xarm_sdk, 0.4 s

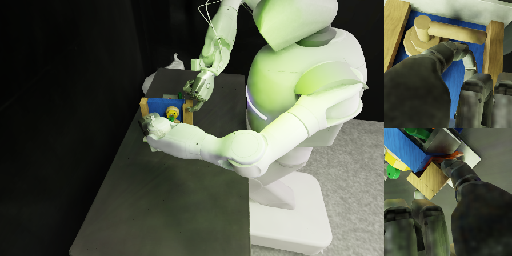R 415 -21 214, 64 -16 -75, -16 -98 7, 41, tips -53 -65 201, -52 -117 200, -29 -73 101, -9 -76 96, 11 -84 87. L 549 44 108, 1 -36 -93, 78 -58 23, 0, tips -37 93 187, -39 98 187, -23 80 98, -2 81 92, 15 86 84. Camera 364 727 826, 4 -70 -72, -100 -5 0
right.set_servo_cartesian([415.2, -21.0, 213.7, 175.0, -41.1, -6.1])
right.set_gripper_position(375)
right.move_thumb(-53.5, -65.3, 200.5)
right.move_index(-51.7, -116.7, 199.9)
right.move_middle(-29.1, -73.4, 100.8)
right.move_ring(-8.9, -76.5, 95.9)
right.move_little(10.6, -84.5, 87.0)
left.set_servo_cartesian([549.4, 43.9, 108.4, 166.3, 16.1, 49.6])
left.set_gripper_position(0)
left.move_thumb(-37.5, 92.9, 186.6)
left.move_index(-39.4, 98.0, 187.3)
left.move_middle(-23.1, 79.9, 98.1)
left.move_ring(-2.3, 81.1, 92.4)
left.move_little(14.9, 85.8, 84.0)

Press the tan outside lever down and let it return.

right.set_servo_cartesian([415.2, -21.0, 213.7, 175.0, -41.1, -6.0])
right.set_gripper_position(0)
right.move_thumb(-53.4, -65.6, 200.4)
right.move_index(-51.5, -116.4, 199.8)
left.set_servo_cartesian([552.1, 37.3, 107.1, 166.0, 16.4, 49.7])
left.move_middle(-23.1, 80.0, 98.0)
